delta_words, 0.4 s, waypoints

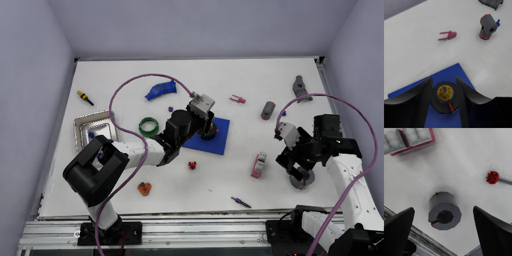R 348 851 361, -26 90 36, 62 -14 77, 86. L 63 821 522, 62 19 76, 78 0 -63, 34. Camera 969, 0 87 50, 100 -1 0

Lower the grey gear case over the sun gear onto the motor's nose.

R right 40 down 11 near 27 tipnear 19 ccw 19 tipright 18 L right 0 close 1
